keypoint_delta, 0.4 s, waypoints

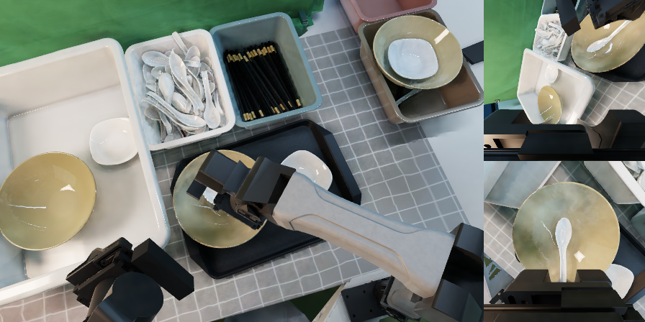R 25 659 89, -17 98 7, 49 3 87, 11. L -228 535 -7, -18 72 67, 55 64 -54, 50. Camera 766, -1 95 30, 100 1 0

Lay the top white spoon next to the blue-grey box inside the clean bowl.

R494511504493501488511501517 L500500500498497502502503497
